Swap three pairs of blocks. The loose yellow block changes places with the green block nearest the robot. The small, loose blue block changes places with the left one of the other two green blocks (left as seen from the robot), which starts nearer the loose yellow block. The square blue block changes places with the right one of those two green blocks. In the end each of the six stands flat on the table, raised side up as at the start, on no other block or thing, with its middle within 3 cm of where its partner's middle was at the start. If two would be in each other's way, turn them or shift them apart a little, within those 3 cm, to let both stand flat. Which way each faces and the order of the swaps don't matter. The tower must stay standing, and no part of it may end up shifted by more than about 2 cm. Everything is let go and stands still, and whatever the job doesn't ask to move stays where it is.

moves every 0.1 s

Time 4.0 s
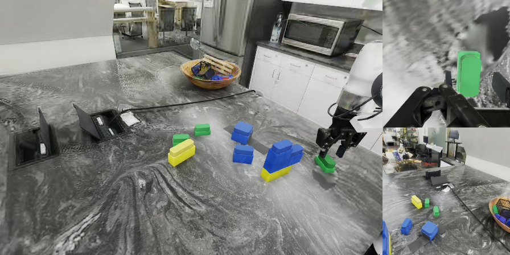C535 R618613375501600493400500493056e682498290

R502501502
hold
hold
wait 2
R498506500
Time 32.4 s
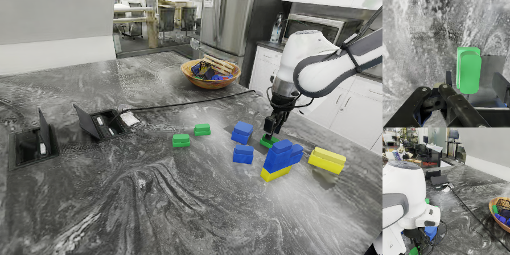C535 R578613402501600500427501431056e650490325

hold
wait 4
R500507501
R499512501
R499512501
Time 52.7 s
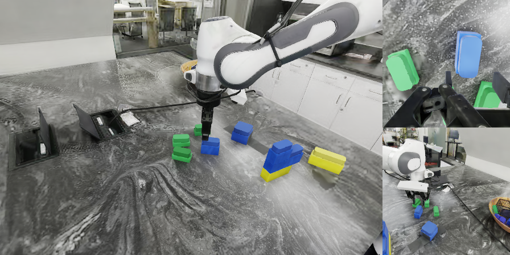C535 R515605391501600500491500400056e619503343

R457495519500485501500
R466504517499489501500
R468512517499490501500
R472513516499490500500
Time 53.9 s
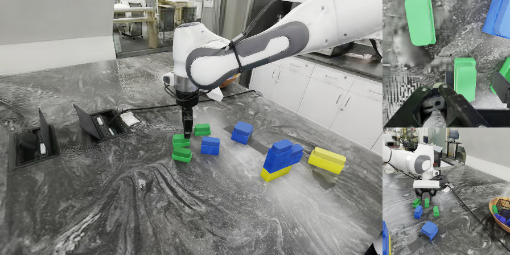C535 R500611400501600500508500400056e606516352

R492507503
R492507502
R492504502
R493502502500498502500
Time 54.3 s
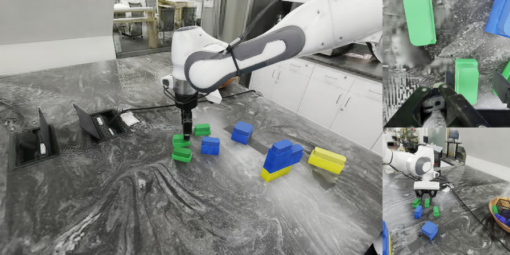C535 R500613400502600500508500400056e605517352

R493500502500498502500
R494499502500498502500
R494498502500498502500
R494499502500498502500
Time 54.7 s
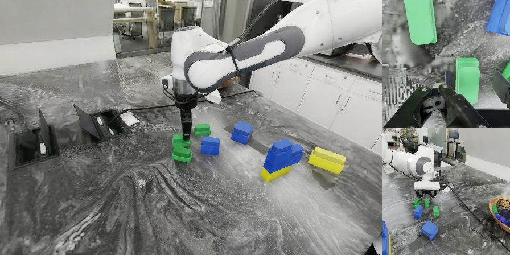C535 R499613400502600500509500400056e605518352

R495499501
R496500501
R497501500
R497501500
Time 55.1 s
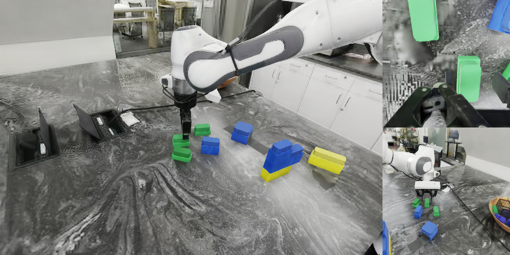C535 R499613401501600500510500401056e605518353

R498500499
hold
hold
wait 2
R500506498
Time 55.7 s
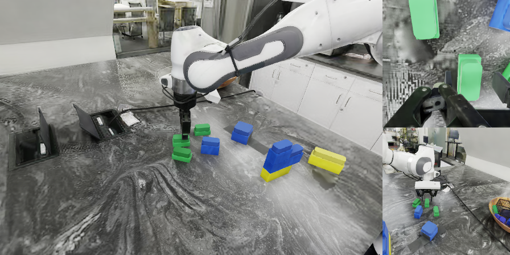C535 R498613401500600500510500401056e604518353

R500512498
R500512499
R501514499
R502513499
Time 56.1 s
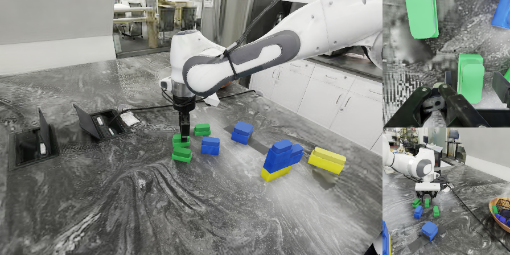C535 R497616401500600500510500401056e604519353

R503512499
R503512499
R504512499
R504512499
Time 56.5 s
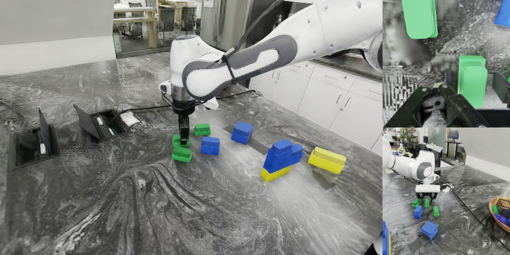C535 R497619400500600499510499401056e603520354

R504511500
R505508500
R505505500
R505502500
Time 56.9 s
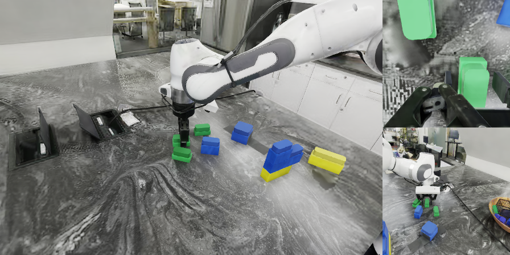C535 R497621400500600499510499401056e603521354

R505501501
R505501501
R505501501
R505500501
R504499501
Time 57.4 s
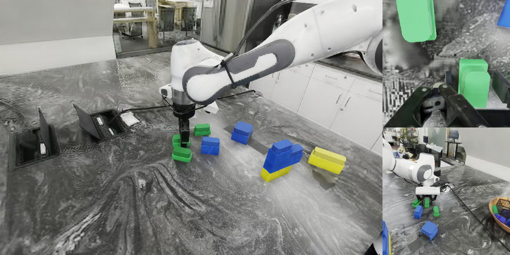C535 R497622400500600499510499401056e603521354

R503498500
R503497500
R502497500
R502497500
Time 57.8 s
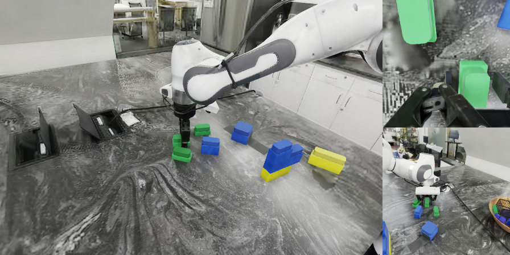C535 R498622400500600499510499401056e603521354

hold
hold
hold
hold
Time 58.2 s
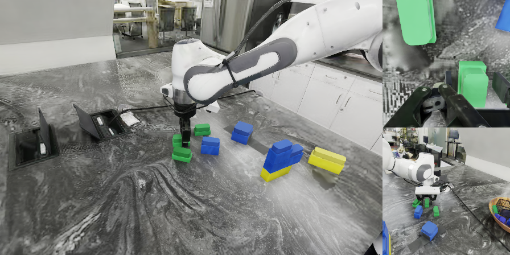C535 R498622400500600500510500401056e603520354

hold
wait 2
R499501500501500500460
R499502500500500500460
R499501500500500500460
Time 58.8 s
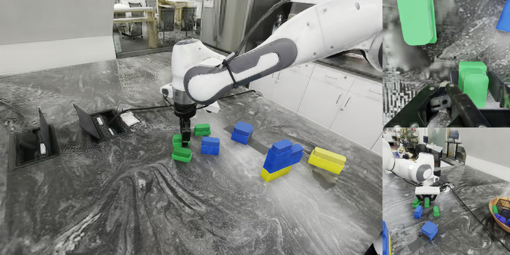C535 R498622400500600500511500401038e603520354

R499500500500500500460
R500492501500500500467
R502484502500500500470
R507471504500500500470
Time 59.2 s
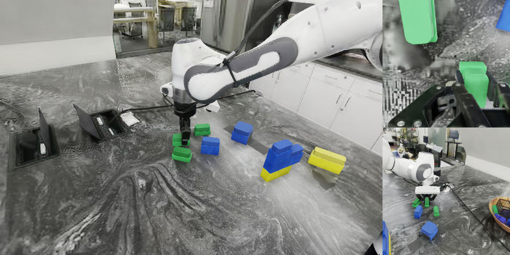C535 R498620401500600501510501401030e604519353

R514461506500501500470
R525456507
R534454508498502499490
R541461505497503498490
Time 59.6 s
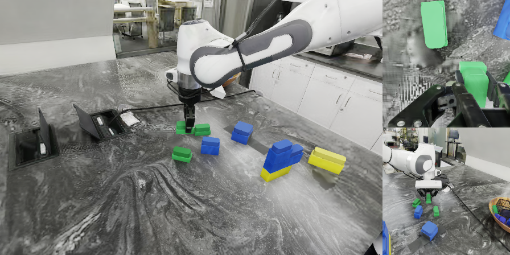C535 R503608405499600503508503400030e609514351

R545467501497503499490
R548477496496502499490
R550484492496502499490
R551490488496502500490
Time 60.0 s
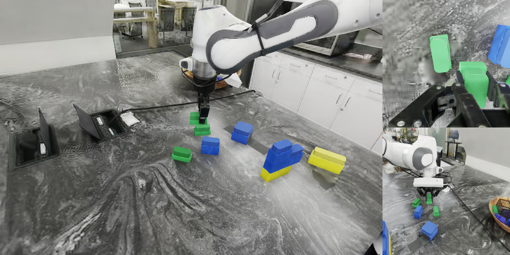C535 R515601407501600503503503400030e617506348

R551494487496502500490
R550496485497502501490
R549498483497501502490
R547499480497501503490
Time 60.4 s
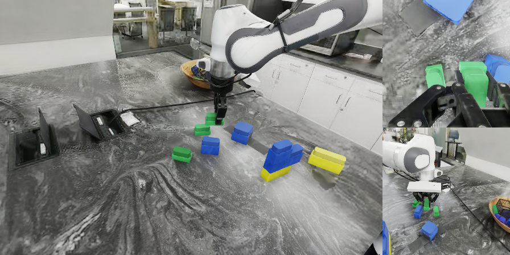C535 R529600404502600502500502400031e626499343

R546499477498501503490
R543502473498502503490
R539504470498502503490
R533510466498502502490
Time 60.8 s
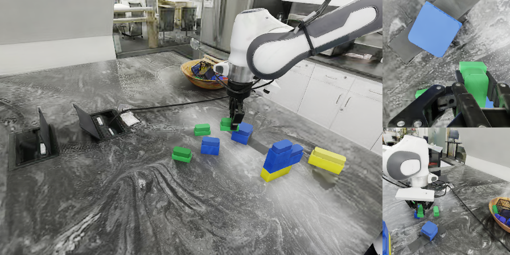C535 R542602398502600501497501400031e634494336

R528515465499502502490
R522521464499503502490
R516524464499504503490
R508517472499503503490
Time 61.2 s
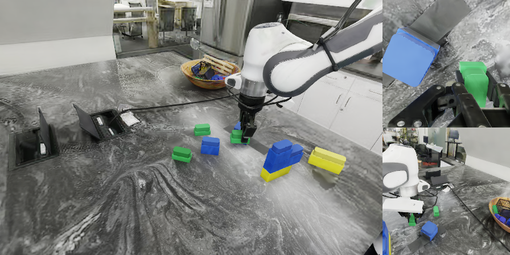C535 R549609389502600501495501400031e639492330

R505516476499502503490
R502514480499502502490
R500513482499502502490
R498513484498501502490
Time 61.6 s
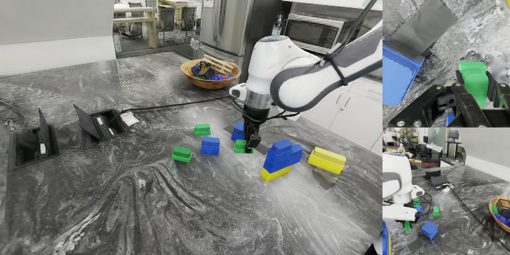C535 R552615384502600501494502400031e640491329

R496511487
R495509490
R493506493
R492505494
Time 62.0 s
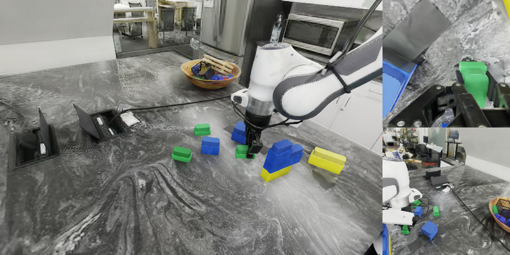C535 R554618382502600501494501400031e640491329

R491506494
R491507495
R490509495
R490509495
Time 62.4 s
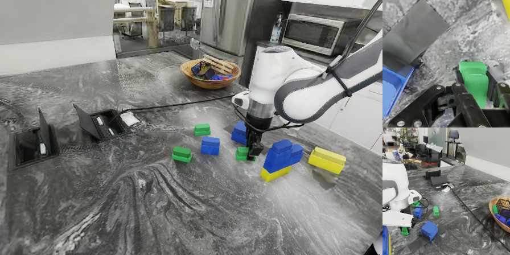C535 R554620381501600502494502400031e640491329

R489507496
R489505497
R489503497
R489501498
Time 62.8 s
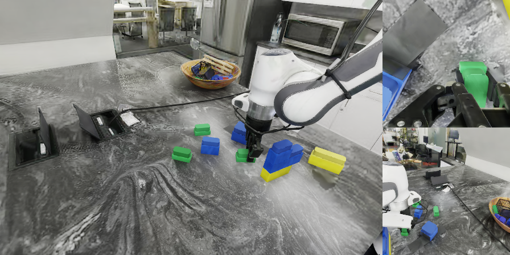C535 R554621381501600501494501400031e640492329

R489501498
R490501498
R491500500
R494500502
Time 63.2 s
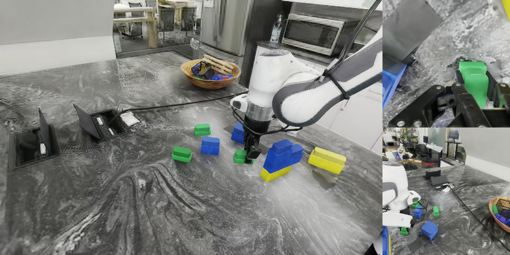C535 R552621380500600500493500400031e639492330

R497500503
R499500503
hold
hold
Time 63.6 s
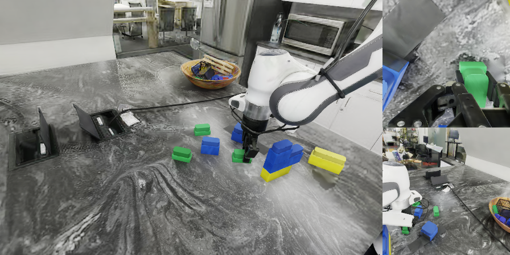C535 R551622381500600500493500400031e638492331

R502499499
R502499498
R502499499
R502499499
R502499499
R502499499
R502499499
R502498499500500500525
R502496499500500500525
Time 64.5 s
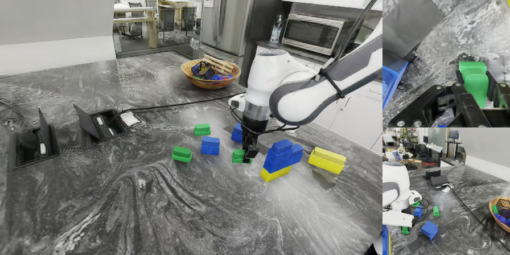C535 R551622381500600500493500400034e638492331

R501488500500500500525
R500480500501500500517
R493469501501500500508
R486461502
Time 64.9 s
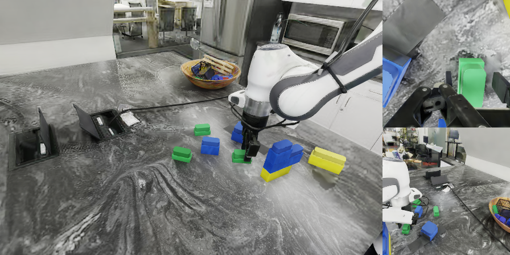C535 R550617381501600500493500400056e639492329

R477460504500502501500
R470463505
R464470506500504500500
R460477507500505500500
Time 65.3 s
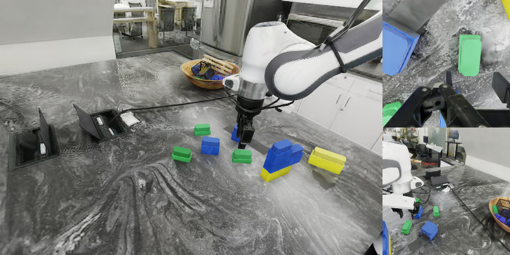C535 R543605382499600500492500400056e639492329

R456486511500505499500
R455493516500505499500
R465500515500504498500
R468506517500503498500
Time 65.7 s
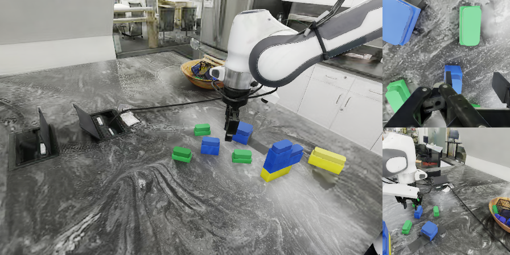C535 R533601385498600499488499401056e634494333

R470509516501503498500
R473509515501503498500
R476511513502503498500
R480511512502502498500
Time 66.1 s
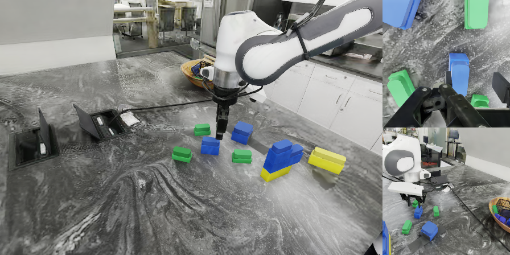C535 R526602388498600498486498401056e629496337

R483512510502502498500
R487510508502501498500
R490510508
R491511507502501498500
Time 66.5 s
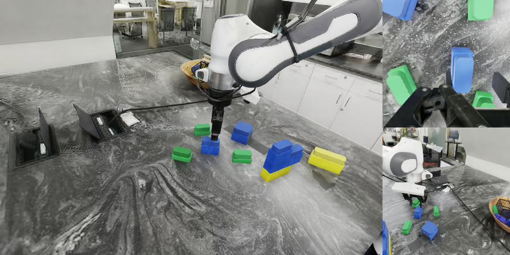C535 R523604389499600498486498401056e626498340

R492512507502501498500
R492513507502501498500
R493512506503501498500
R494510506503501499500
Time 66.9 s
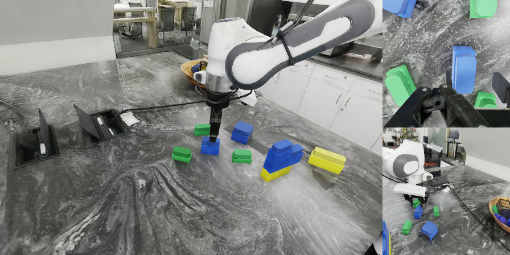C535 R523606389499600498486498401056e625499341

R494507505503501499500
R495505505503501499500
R495505506503501499500
R495505506503501499500
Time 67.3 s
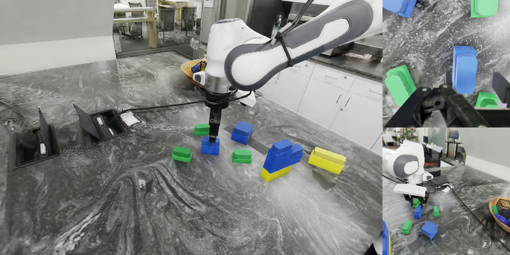C535 R522607390500600499486499401056e624500341

R496505505
R496504504
R498502503
R498501502
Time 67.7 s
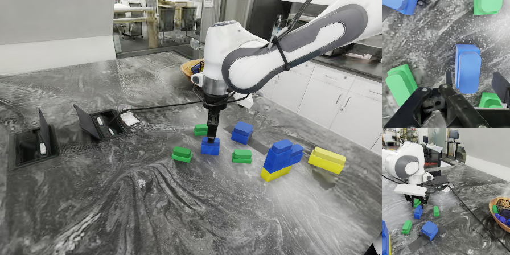C535 R521608390501600500485500401056e623500342

hold
hold
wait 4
R502506499
R502512499
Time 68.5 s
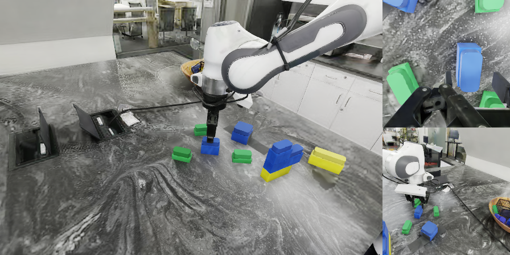C535 R521608391500600500485500401056e622501342

R502516499
R503518499
R503517499
R503515499
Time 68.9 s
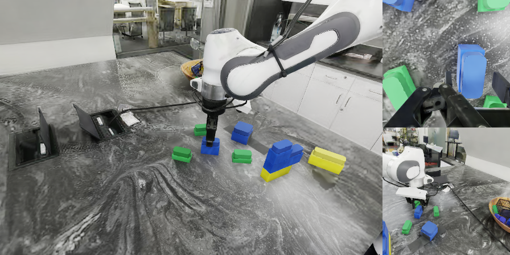C535 R521613391500600500485500401056e621502343

R503513499
R503512499
R503511499
R503509499
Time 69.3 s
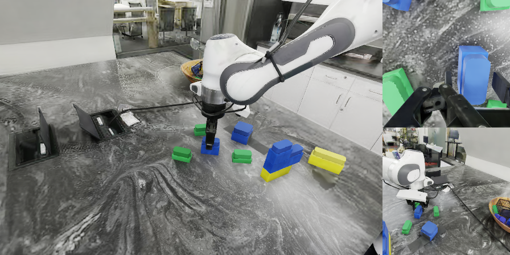C535 R520616391500600500485500401056e620502344

R503506499
R503504499
R503502499
R503502499
R503501498
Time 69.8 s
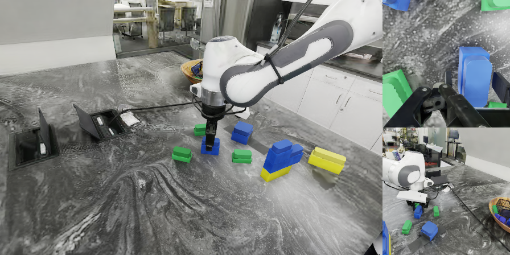C535 R521617391500600500485500401056e620503344

R503501499
R502500499
R502499499
R502498500
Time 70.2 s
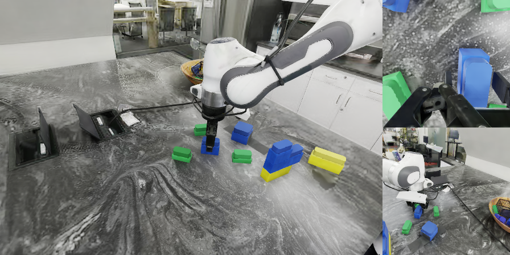C535 R521618391500600500485500401056e620503344

R501498500
R501498500
R501498500
R501498499
R501498499
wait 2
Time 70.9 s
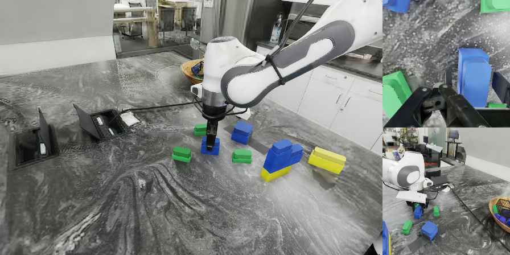C535 R521617391500600500485500401056e620502344

hold
hold
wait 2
R500501500500501500460
R500502500500501500460
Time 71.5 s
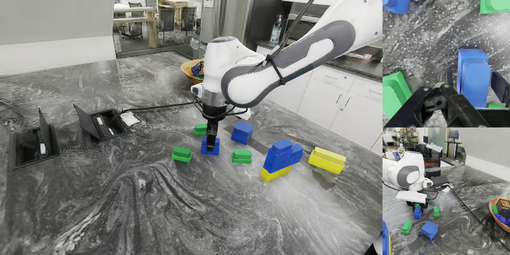C535 R521617391500600500485500401048e620502344

R500501500500500500460
R500500500500500500460
R498491501500500501467
R496484502500500500469
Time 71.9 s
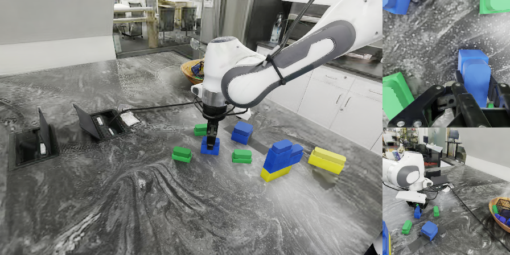C535 R521617391500600501485501401031e620502344

R486476506500498500469
R478471509499496500469
R468474513499493499490
R461480516498490499490
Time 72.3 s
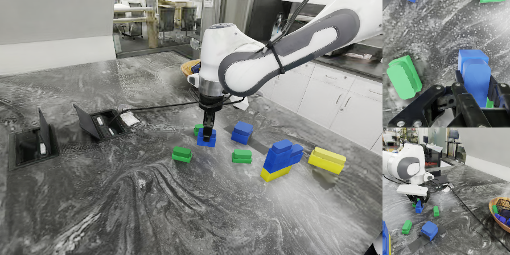C535 R517608393499600502487502401031e620502343

R454493518498488499490
R451505520497488498490
R461511516497490498490
R464517516497491498490
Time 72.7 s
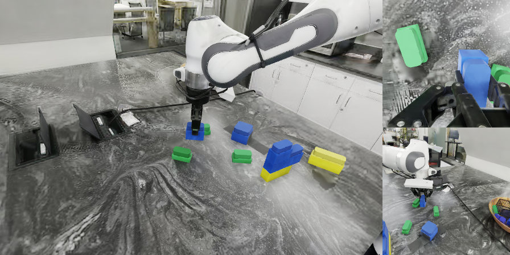C535 R507606396499600502495502400031e613508347

R468518515497492498490
R471516513498492499490
R474516511498494499490
R479516509498495499490
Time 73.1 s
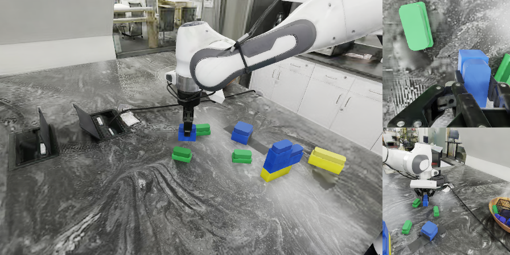C535 R500610399499600502499502400031e608514351

R483515507497496499490
R487512506497497499490
R490512505498497498490
R492512504498497498490
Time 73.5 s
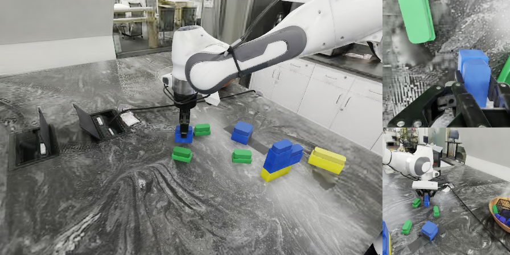C535 R498613400499600502500502400031e605517352

R493513503498497498490
R493514503498497499490
R494514504498497499490
R494511504498497499490
